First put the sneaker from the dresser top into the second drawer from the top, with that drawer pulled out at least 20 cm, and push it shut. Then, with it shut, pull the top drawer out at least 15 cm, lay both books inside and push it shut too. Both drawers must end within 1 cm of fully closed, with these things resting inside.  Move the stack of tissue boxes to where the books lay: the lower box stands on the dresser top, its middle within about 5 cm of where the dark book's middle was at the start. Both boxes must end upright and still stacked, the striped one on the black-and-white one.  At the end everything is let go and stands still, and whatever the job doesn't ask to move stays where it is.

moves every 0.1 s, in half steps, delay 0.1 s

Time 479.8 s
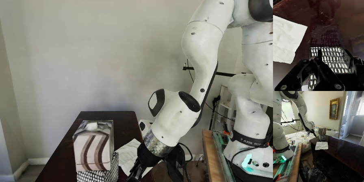C515 R500608342458590513470500405049e584461371

R499506523
R501506522
R502506516
R503504508
R504502502
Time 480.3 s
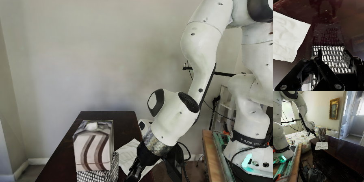C515 R499608345458589514471501404049e583462371

hold
hold
hold
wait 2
R487522502500502500500
R473546504
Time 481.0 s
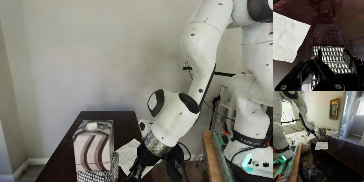C515 R500608345458589514471501404049e582462371

R458566503500504500500
R447580501
R443572499
R444558498
R447538501
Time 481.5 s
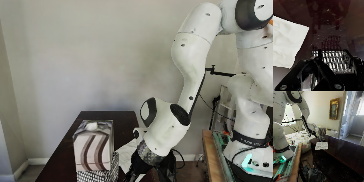C515 R495618346458589516469502405049e575468369

R451522503
R457512506
R463506507
R466504504497504500500
R467504501498506497500
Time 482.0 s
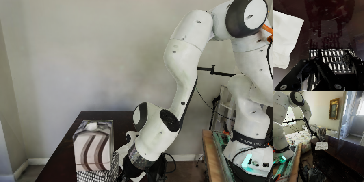C515 R488621347457589517468502405049e570473369

R463506499498516497500
R457506498498522497500
R447506501499528498500
R441506503500532497500
R433508506499538496500
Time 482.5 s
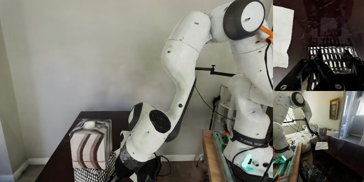C515 R481621348459589521456501410049e568475368

R430510508499542496500
R428512512498546497500
R428512516498546497500
R429514521497548495500
R430514522497550495500
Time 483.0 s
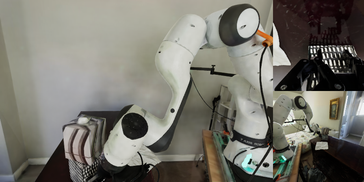C515 R470620350466588533432501426049e564481367

R432516526495552496500
R434518527494552495500
R438518529494554495500
R440520533494556495500
R443520538493556497500
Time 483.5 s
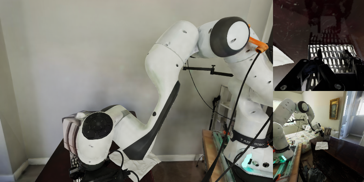C515 R458620356478588542412501452049e559489366

R447522540493554497500
R452522543493554497500
R455522547492554496500
R458522552492554496500
R462522554492554496500
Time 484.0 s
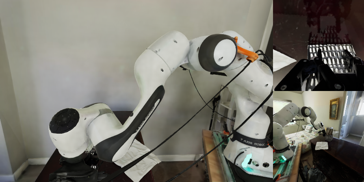C515 R450619365492588547401500483049e554500366

R466524556493552497500
R472524557493550497500
R477524558493548500500
R482524557492548503500
R488524560492546506500
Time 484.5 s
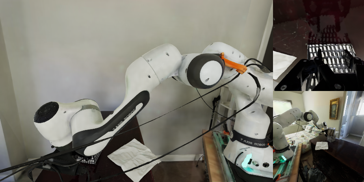C515 R445619377505588548401498514049e549513368

R494522561493546507500
R501520560493544507500
R508518560496542508500
R514518558496538508500
R520518557496536508500e495502535
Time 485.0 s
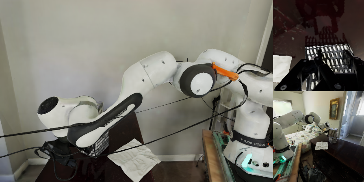C515 R443620390511587547409490539049e548519372

R525516549495532506500e497492534
R528516546493530505500
R529514538495524503500
R531514530496518501500
R531510522496514501500
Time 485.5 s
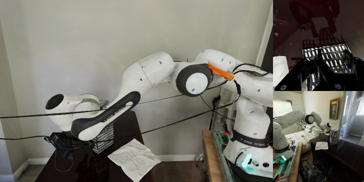C515 R444621400514587547418484555049e547520375

R532508521496512501500
R528504515496508501500
R524504510494506499500
R522504507494504499500
R520504503493502497500
